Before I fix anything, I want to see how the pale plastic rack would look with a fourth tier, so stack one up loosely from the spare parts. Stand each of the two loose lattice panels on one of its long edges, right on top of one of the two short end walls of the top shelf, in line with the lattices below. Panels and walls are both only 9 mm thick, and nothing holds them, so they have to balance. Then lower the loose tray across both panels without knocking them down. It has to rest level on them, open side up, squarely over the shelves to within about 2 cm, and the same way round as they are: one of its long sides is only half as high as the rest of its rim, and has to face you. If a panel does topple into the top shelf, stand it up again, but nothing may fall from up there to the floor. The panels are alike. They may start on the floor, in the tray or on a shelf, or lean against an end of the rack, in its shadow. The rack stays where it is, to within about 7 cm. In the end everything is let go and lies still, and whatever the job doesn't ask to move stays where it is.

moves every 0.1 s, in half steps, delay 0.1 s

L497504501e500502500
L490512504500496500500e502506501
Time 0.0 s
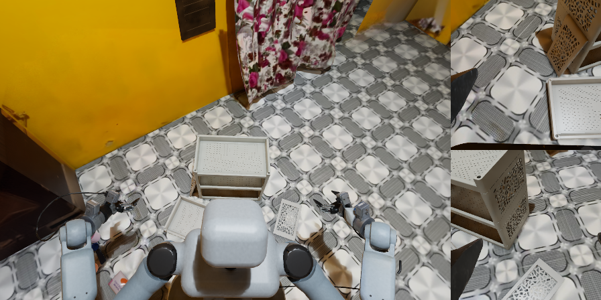C559 R611769351466559573591501542102e611738209 L391772353531561573592500461102e393737212

L480526512503492499500e503514503
L470542516503490499500e503522503
L463558518503486499500e504528506
L461570523504482500500e506534507
L463586524503482499500e507540509
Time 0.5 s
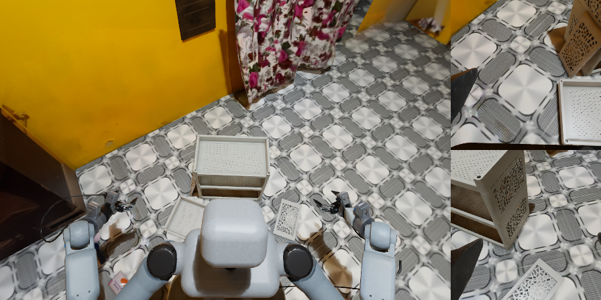C559 R611769351466559573591501542102e611738209 L384782356524559577595501469102e394742213

L464600525501482498500e507544514
L469612529503480499500e508548518
L480624529503480499500e510552519
L494634526501482498500e510556523
L509640527498482499500e510558528
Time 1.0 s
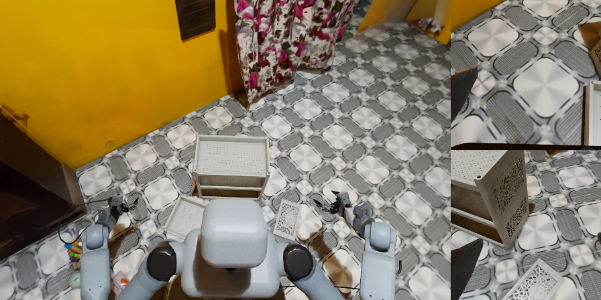C559 R611769351466559573591501542102e611738209 L376808364510557582599503486102e396753216

L523644529498484499500e511558532
L544640530499488502500e510558534
L557640529499488504500e510558539
L576632530499492502500e512556541
L591622530500496504500e512556546
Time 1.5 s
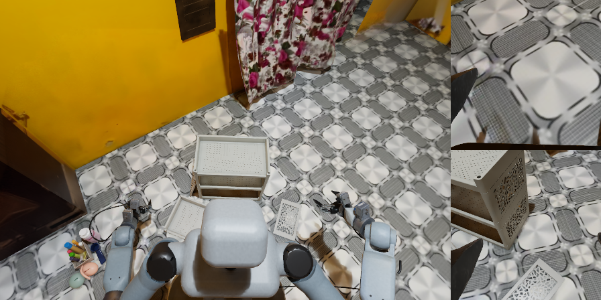C559 R611769351466559573591501542102e611738209 L383841371496557582600507500102e399767225

L601610527502496507500e513552548
L614598526502500505500e512550550
L619584526504502506500e512546552
L618568523505504509500e512544552
L619556519505506509500e512540552
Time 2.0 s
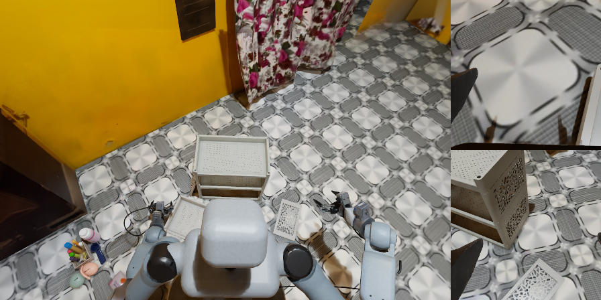C559 R611769351466559573591501542102e611738209 L407865378490554584599514502102e401779236

L616542516508506507500e511534549
L609530513510508506500e509530549
L602524508509508506500e510526545
L588516505508508507500e509524542
L579508506509508506500e509520538
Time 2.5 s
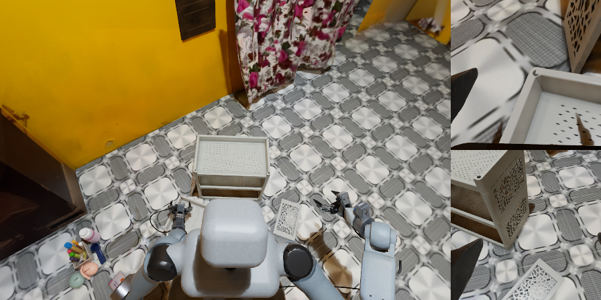C559 R611769351466559573591501542102e611738209 L433872382491546588598521499102e404787248

L566506502509506506500e506516535
L553504502507504505500e506512528
L540502501504504501500e505508519
L523500501e502504512
L508500501e500502504
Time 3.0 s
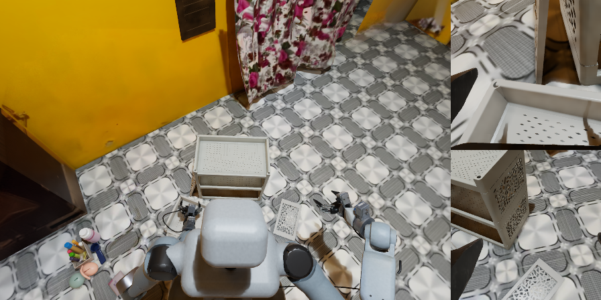C559 R611769351466559573591501542102e611738209 L446873382493541591597525496102e405790254

hold
hold
hold
hold
L499500508502500501460
L500500515502500501460
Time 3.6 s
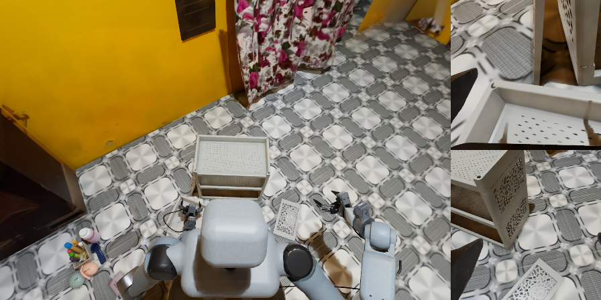C559 R611769351466559573591501542102e611738209 L447873383493541591597525496098e405790255

L501500520500500500460
L503500520500500500460
L501500520500500500461
L501500520500500500472
L500500522500500500487
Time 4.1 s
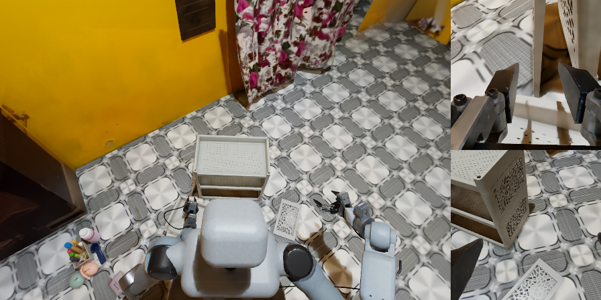C559 R611769351466559573591501542102e611738209 L447873387493540591597525496030e406791258

L500500522
L498500521
L498500521
L498500521
L498500516
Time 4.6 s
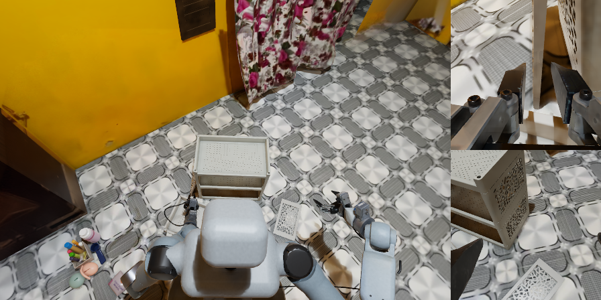C559 R611769351466559573591501542102e611738209 L448873392493540591597525496022e407793261

L499500514
L499502514
L498500516
L497500514
L499500513
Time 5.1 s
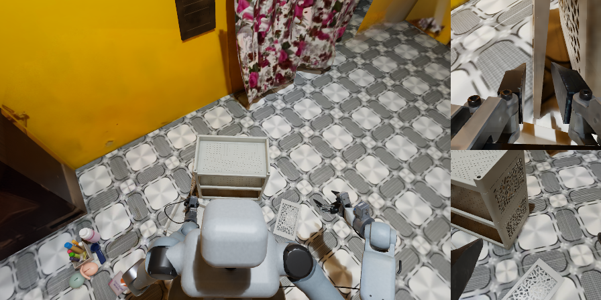C559 R611769351466559573591501542102e611738209 L448873395493540592597525496022e408794263

L500502511
L499502508
L497502507
L498502510
L497500512
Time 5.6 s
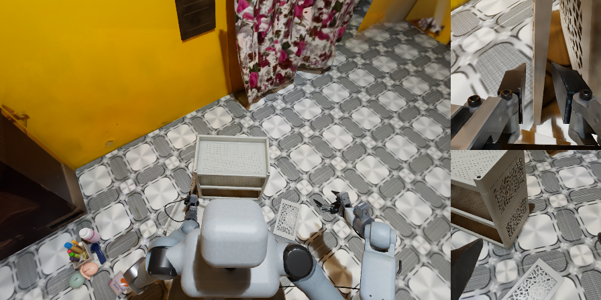C559 R611769351466559573591501542102e611738209 L448873398493540592597525496022e409794264

L497500512
L498500510
L500500511
L498500510
L498502510
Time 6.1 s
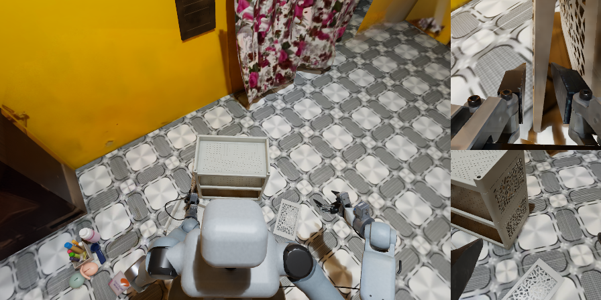C559 R611769351466559573591501542102e611738209 L448872400493540592597525496022e410795266

L497502507
L499502504
hold
hold
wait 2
L499500502500500500478
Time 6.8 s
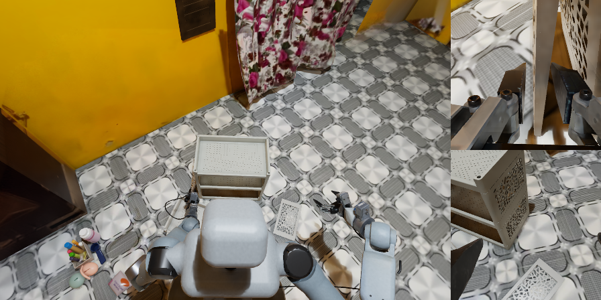C559 R611769351466559573591501542102e611738209 L448873401493540591597525496022e410795267

L500500500500500500478
L500500500500500500486
L500500500500500500492
L500500500500500500492
L500500500500500500492
L494488500
L489478500
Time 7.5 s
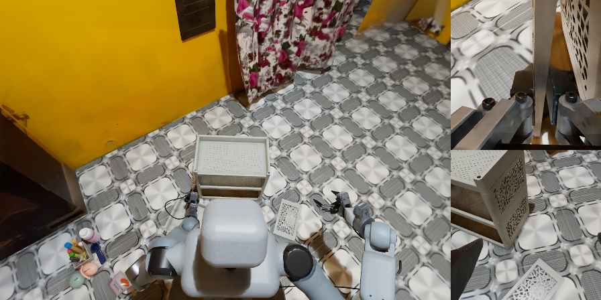C559 R611769351466559573591501542102e611738209 L448873401493540591597525496009e410795267

L487470501
L490468503
L491468501
L491468501
L489468500
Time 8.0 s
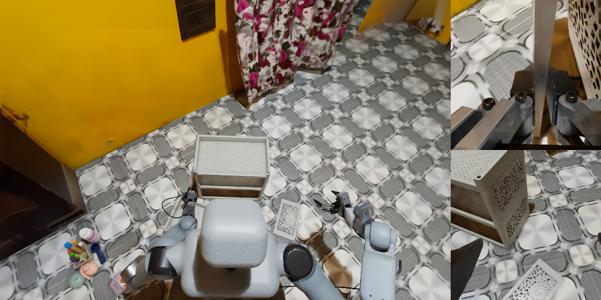C559 R611769351466559573591501542102e611738209 L445867401493540591597525496009e406793265

L488466502
L488468502
L495478502
L500490500
hold
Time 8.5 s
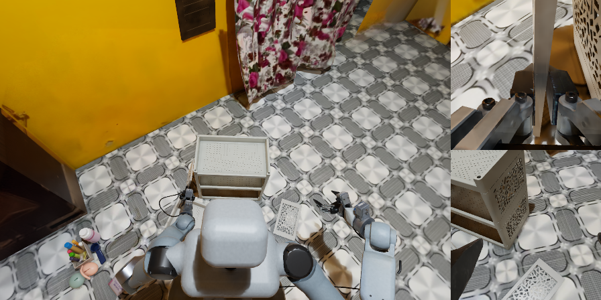C559 R611769351466559573591501542102e611738209 L442861402493540591597525496009e402790264

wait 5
L489488506502502501492e491494501
L459458522505504504492e469478503
L423408547512508509492e439454508
L402356567516514515492e413430513
L406310574519522518492e402406515
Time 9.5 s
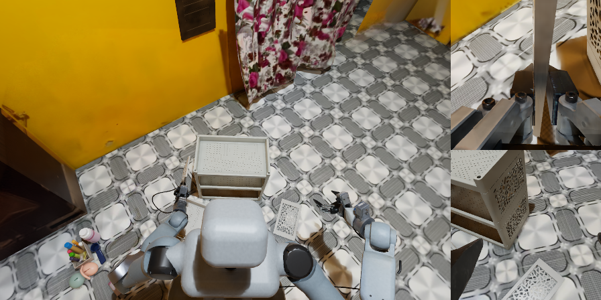C559 R611769351466559573591501542102e611738209 L433850407496536593595529493009e394783265

L431272571522528521492e398384518
L467250562523534524492e402368524
L515248545521540528492e416358527
L556266522518544531492e433358527
L586300500512544529492e450366528
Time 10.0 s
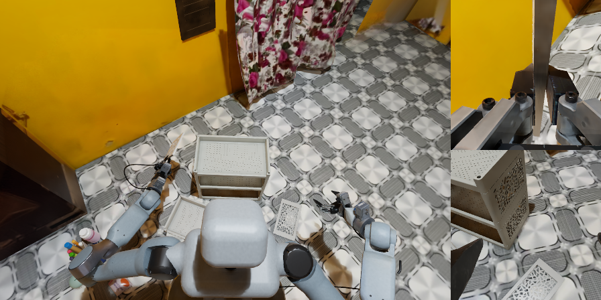C559 R611769351466559573591501542102e611738209 L423794421518522596581551473009e371753270

L595346484509538525492e467382523
L582392479506530522492e479408520
L554440483501520513492e491446512
L523474492500508504492e496478505
L503496499
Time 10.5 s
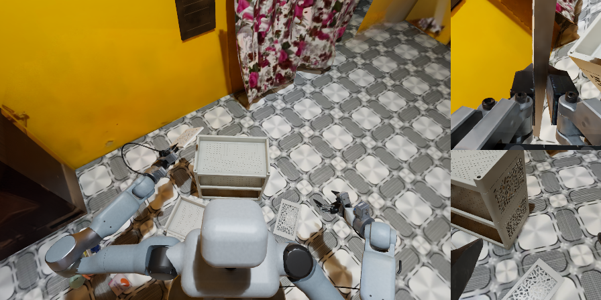C559 R611769351466559573591501542102e611738209 L441765418539522590562566457009e364730275

hold
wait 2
L497498501501500503492e500496500
L494492504504506512492e498476506
L490482509507514524492e496446511
L486474514509520538492e496420520
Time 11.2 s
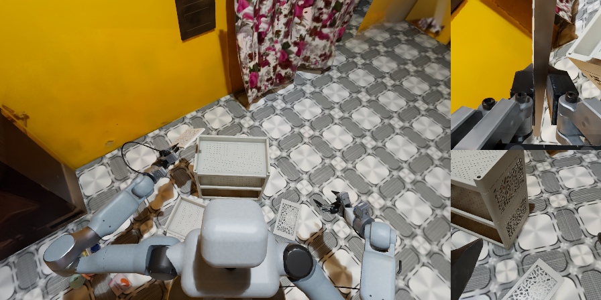C559 R611769351466559573591501542102e611738209 L441764418541523588556570456009e363727276

L488474515509526549492e502396529
L492470514509534559492e510370539
L505470515509546575492e523326561
L515470517508558594492e543268586
L521478517507570613492e571208614
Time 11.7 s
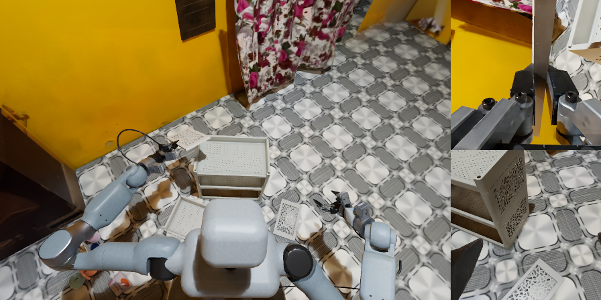C559 R611769351466559573591501542102e611738209 L442761419550534580520585451009e363720280

L526486517504578626492e604150638
L525494519502584641492e642096658
L519500523500586651492e682054665
L509500527502586658492e720026661
L491496533504584659492e757020645
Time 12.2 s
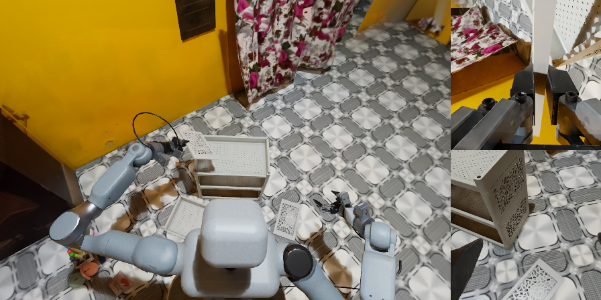C559 R611769351466559573591501542102e611738209 L457763419555562556454579459009e369715299

L468488537507576656492e781040616
L435480543510564648492e791088579
L398468550514550637492e775166540
L381450556517534614492e725268508
L414442548515514566492e628390491
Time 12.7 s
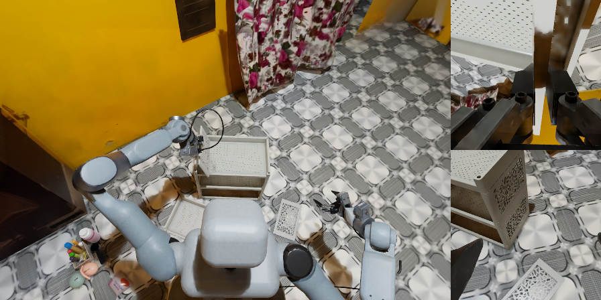C559 R611769351466559573591501542102e611738209 L466767421517591538402519500009e399668325

L473480519503502519492e536476497
L492502503
L497500503
hold
hold
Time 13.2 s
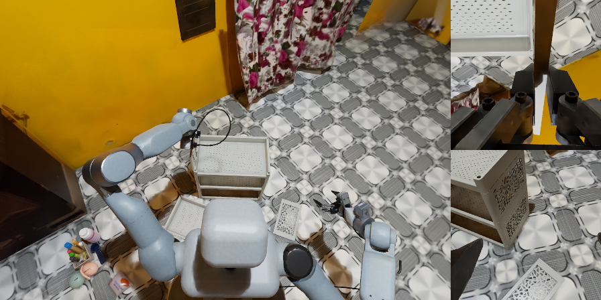C559 R611769351466559573591501542102e611738209 L459762425502591541400500504009e414655324

L497506501
L499508502
L499510502
L499510502503498499492
L501512503
L501514498
L501512498
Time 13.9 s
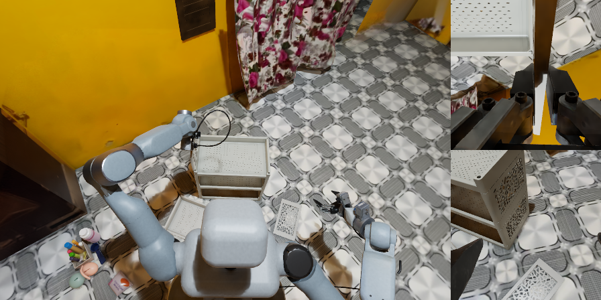C559 R611769351466559573591501542102e611738209 L459764426502591542400501503009e414656325

L501508498
L500510500
L500510500
L500512500
L500512500
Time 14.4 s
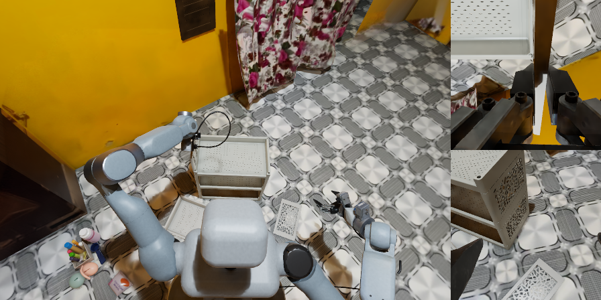C559 R611769351466559573591501542102e611738209 L459766426502591542400501503009e414656325

L501508498
L501504498
hold
hold
L500500500500500500524
L500500500500500500524
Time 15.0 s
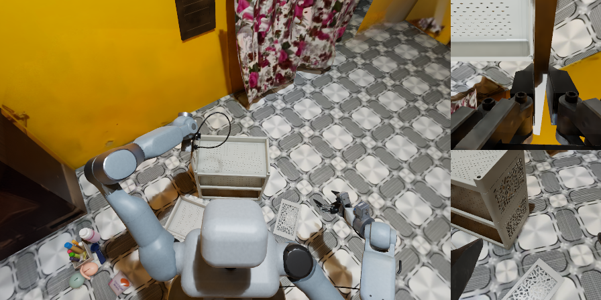C559 R611769351466559573591501542102e611738209 L459767426502591542400501503010e414657326

L500500500500500500520
L500500500500500500506
hold
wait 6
L500488500
L500476500
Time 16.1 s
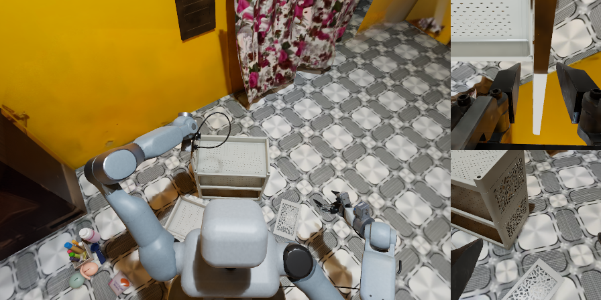C559 R611769351466559573591501542102e611738209 L459767425502591542400501503031e414657326

L499468502
L501464503
L501474503
L503474503
L501472503
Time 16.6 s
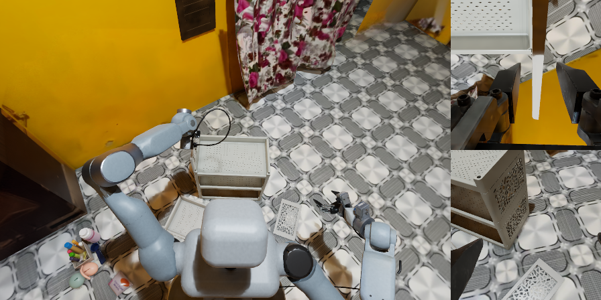C559 R611769351466559573591501542102e611738209 L459761425502591542400501503032e414655323

L501464503
L501464503
L503474503
L503486503
L502494501
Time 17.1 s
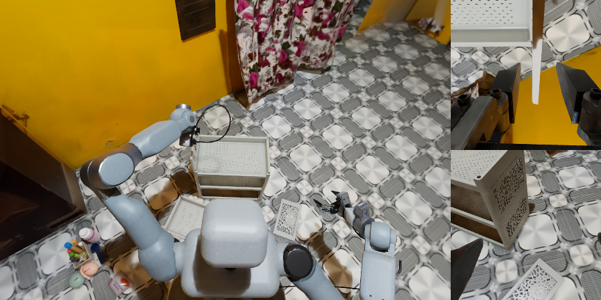C559 R611769351466559573591501542102e611738209 L459755425502591542400501503032e414653321

hold
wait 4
R500504500e500502500
R502512501499500497500e501504503
R506524502e502510505
R507538505498498495500e503514508
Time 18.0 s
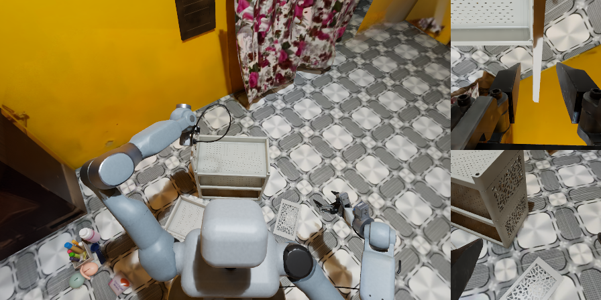C559 R612771351466560573591500542102e612739210 L459755425502591542400500503032e414653321

R509552506497498492500e506520511
R505564509495496491500e507524516
R503574508493494491500e508528518
R499584508494492489500e509530521
R494592509493490486500e508532523
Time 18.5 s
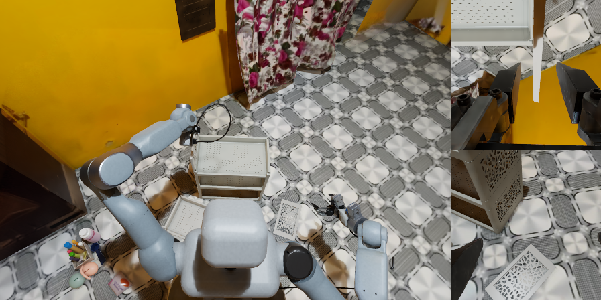C559 R614787352470566569589494545102e613744213 L459755425502591542400500503032e414653321

R490602509491488484500e509534525
R486606509492484482500e510536530
R480612507490482481500e511538532
R476614507489480478500e511540537
R467614508490476477500e512538539
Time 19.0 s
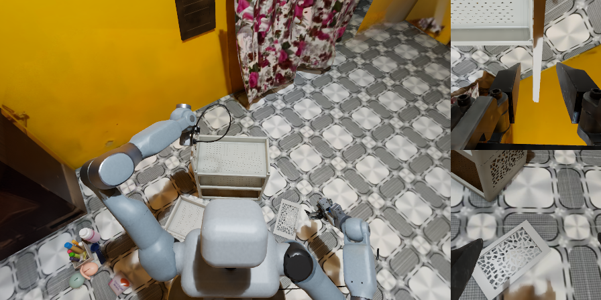C559 R612814354475576559581483557102e615752219 L459755425502591542400500503032e414653321

R461614506490470477500e512538541
R457614505491466475500e513536544
R455610504491464473500e512534546
R454606503492462471500e511532548
R454600501493458469500e511532549
